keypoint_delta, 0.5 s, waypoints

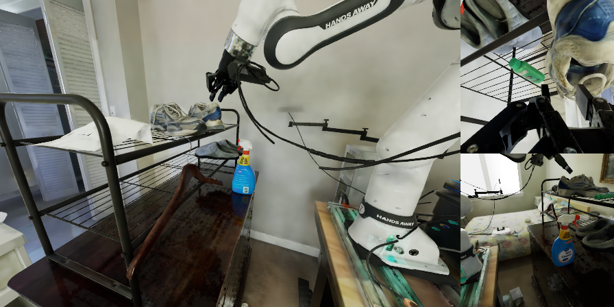R -56 -42 611, -41 72 56, -80 2 -60, 34. Camera 405, 1 28 96, 100 -4 0

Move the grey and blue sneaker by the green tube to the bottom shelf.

R486540512491500494500498498
